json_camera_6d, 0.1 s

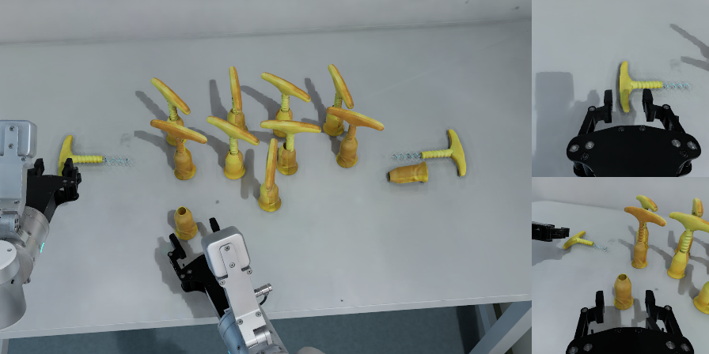R -89 80 900, -43 -63 65, 90 -37 23, 47. L -294 -11 958, -2 -51 86, 100 -1 2, 33. Camera 870, 1 -52 -85
{"right": {"position": [-0.089, 0.080, 0.900], "rotation": [-0.095, -0.681, -0.726, 0.899, -0.372, 0.231], "gripper": 0.047}, "left": {"position": [-0.294, -0.011, 0.958], "rotation": [0.001, -0.862, -0.507, 1.000, -0.009, 0.016], "gripper": 0.033}}

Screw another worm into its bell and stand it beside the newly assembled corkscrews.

{"right": {"position": [-0.092, 0.077, 0.905], "rotation": [-0.095, -0.679, -0.728, 0.897, -0.375, 0.233], "gripper": 0.048}, "left": {"position": [-0.295, -0.012, 0.962], "rotation": [0.002, -0.861, -0.509, 1.000, -0.008, 0.018], "gripper": 0.032}}
